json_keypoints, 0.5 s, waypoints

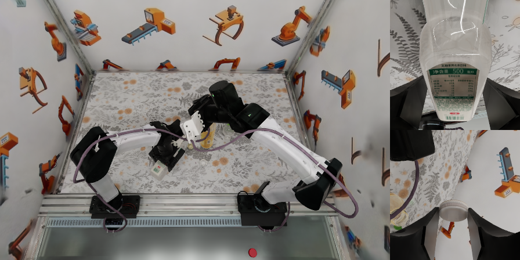R 282 -31 306, 42 70 -58, 48 37 79, 39. L 171 112 30, 3 -1 -100, -56 -83 0, 73. Camera -168 -19 944, 49 -1 -87, -1 -100 1
{"right": {"points": [232.2, -115.1, 375.8, 268.2, -42.1, 282.9, 296.2, -20.2, 329.4]}, "left": {"points": [167.5, 114.2, 150.0, 144.8, 73.7, 29.9, 196.6, 151.3, 30.2]}}

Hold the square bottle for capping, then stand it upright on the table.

{"right": {"points": [232.3, -115.1, 376.0, 269.4, -41.2, 284.9, 295.0, -21.1, 327.4]}, "left": {"points": [170.4, 111.5, 142.4, 148.0, 70.7, 22.5, 199.6, 147.9, 22.5]}}
